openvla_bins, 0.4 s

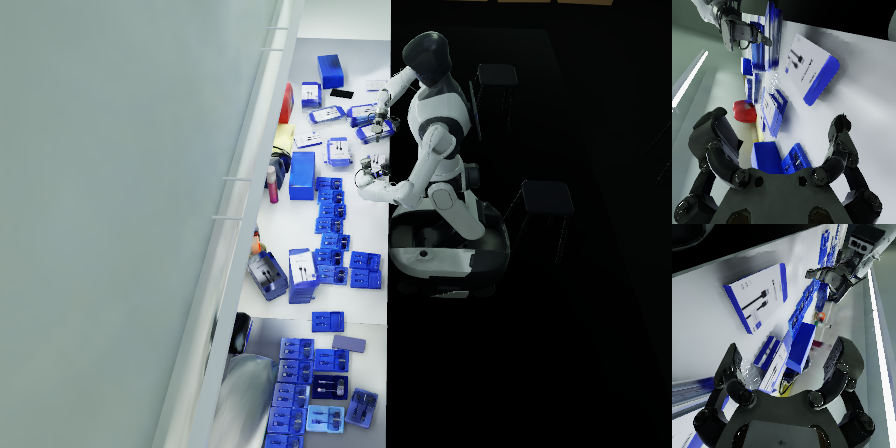R 231 -489 3203, -17 95 -25, -14 -28 -95, 120. L 180 -296 3036, 11 -48 87, 31 85 43, 119. Camera 2208, -1 -66 -75

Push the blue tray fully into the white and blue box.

128 169 133 125 116 128 255 140 125 141 157 106 170 255
